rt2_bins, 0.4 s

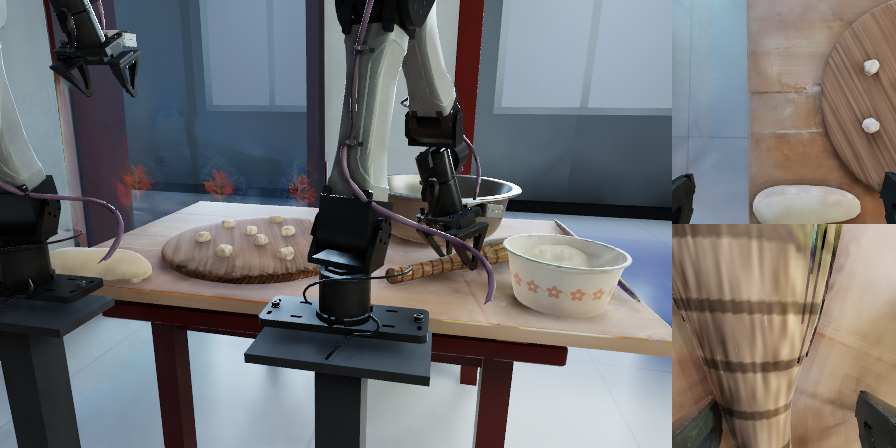R 289 -373 26, 4 -29 -96, -81 -58 14, 64. L 280 277 309, 46 0 -89, 0 -100 0, 90. Camera -507 -332 294, 94 21 -26, 22 -98 0

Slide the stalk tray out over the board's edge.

0 127 137 168 132 126 128 84 150 142 94 89 108 166 0
